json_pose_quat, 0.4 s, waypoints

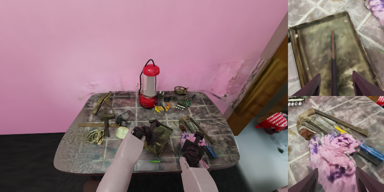R 553 -231 130, 68 -42 -60, -52 -85 0, 55. L 641 -7 79, 42 -49 -76, -76 -66 0, 46. Base. Camera 158 61 896, 72 0 -69, 0 -100 1
{"right": {"position": [0.553, -0.231, 0.130], "rotation": [0.121, 0.861, -0.242, 0.431], "gripper": 0.055}, "left": {"position": [0.641, -0.007, 0.079], "rotation": [0.143, 0.854, -0.390, 0.313], "gripper": 0.046}, "base": [0.000, 0.000, 0.000]}

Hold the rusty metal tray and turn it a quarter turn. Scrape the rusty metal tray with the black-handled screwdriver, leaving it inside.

{"right": {"position": [0.553, -0.229, 0.130], "rotation": [0.120, 0.861, -0.241, 0.431], "gripper": 0.056}, "left": {"position": [0.629, 0.009, 0.096], "rotation": [0.150, 0.850, -0.383, 0.329], "gripper": 0.056}}
